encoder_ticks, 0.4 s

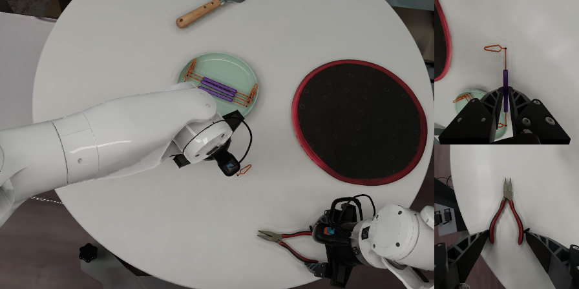R joints -106 -22 74 -117 3 34 51, 265 -229 14, 9 32 -94, 97 -26 0, 72. L joints 13 -74 14 -78 9 13 -54, 463 -39 52, 21 -18 -96, -55 79 -27, 7. Camera 148 0 865, 36 -5 -93, -2 -100 5
839,1801,2885,715,2083,2435,2627,72,2199,1206,2210,1155,2149,2193,1438,7

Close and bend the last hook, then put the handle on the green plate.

839,1801,2885,715,2083,2435,2627,72,2227,1161,2168,1295,2118,2237,1470,0
